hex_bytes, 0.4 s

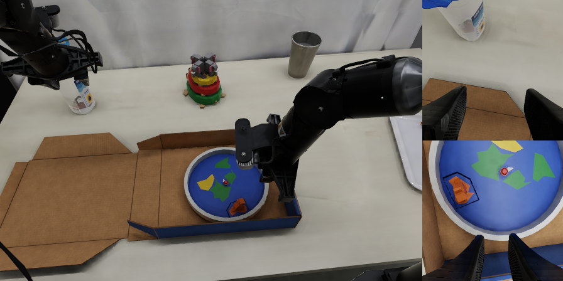R 98 443 277, -19 98 10, 1 -10 99, 21. L -295 343 438, -11 89 43, 98 2 21, 53. Camera 548, -1 78 63, 100 2 0

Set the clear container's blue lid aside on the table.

68696173D74382DB5EC8DA9A7508979218976213F0
